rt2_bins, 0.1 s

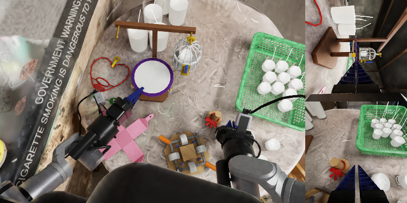R 415 -212 57, 77 4 -64, 6 -100 0, 11. L 425 130 121, 93 -37 -1, 0 0 100, 4. Camera 138 7 914, 30 9 -95, 27 -96 0

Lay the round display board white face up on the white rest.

0 128 128 128 128 128 128 229 128 128 125 128 128 128 255
